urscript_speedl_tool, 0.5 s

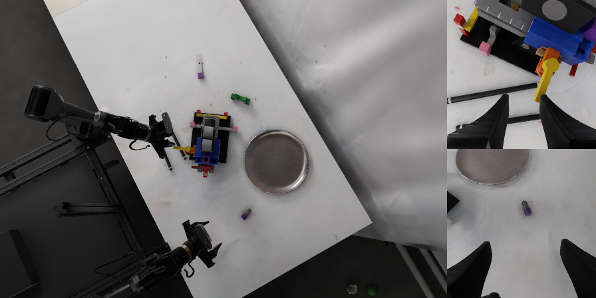R -38 1240 -90, 57 74 35, 53 0 -85, 77. L -197 1304 249, 48 88 0, 29 -16 -94, 34. Camera 1442, 0 99 16, 100 0 0

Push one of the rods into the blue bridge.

speedl(in_tool([0.000, -0.001, 0.000, 0.01, 0.00, -0.01]), a=5) # right
rq_move(57) # right
speedl(in_tool([-0.029, -0.101, 0.026, 0.39, -0.20, -1.58]), a=5) # left
rq_move(168) # left
